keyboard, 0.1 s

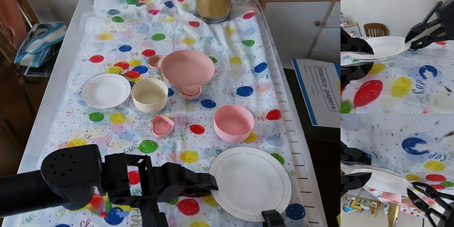R 222 670 253, -2 52 85, -17 -84 51, 16. L 98 669 330, 85 50 18, -49 87 -8, 16. Camera 699, 0 77 64, 100 0 0

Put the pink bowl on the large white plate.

R> d2 r9 s6 z6 L> a7 r9 s1 z6
